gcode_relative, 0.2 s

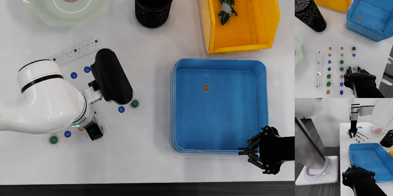R 218 -216 51, 2 67 -74, 100 -3 1, 3. L 286 86 15, 4 -10 -99, -91 -42 0, 27. Camera 149 2 850, 22 -3 -98, -1 -100 3

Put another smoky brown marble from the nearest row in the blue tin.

T1 G91 G1 X0.0 Y0.0 Z0.0 A0.0 B0.0 C0.0 S0.0
T2 G91 G1 X-0.2 Y0.1 Z-1.0 A0.0 B0.5 C-0.1 S5.0
